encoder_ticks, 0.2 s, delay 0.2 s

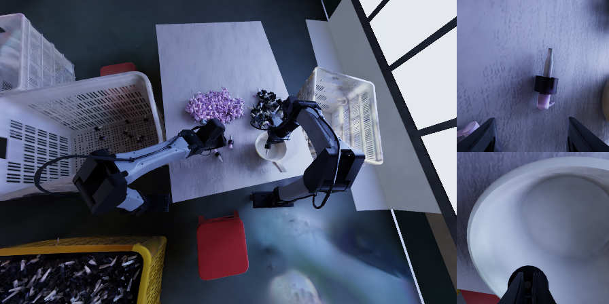R joints -2 99 75 -75 -12 -9, 276 -285 105, -14 22 -97, 9 -97 -23, 8. L joints -51 103 69 -23 0 -60, 283 -39 94, 35 -43 -83, 7 -87 48, 50. Camera 31 -11 745, 29 -10 -95, -3 -100 9
2022,3178,2906,1195,1908,1946,8,1468,3217,2835,1789,2047,1360,50

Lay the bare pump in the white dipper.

2042,3212,2811,1338,1980,1954,0,1546,3216,2868,1601,2059,1224,51
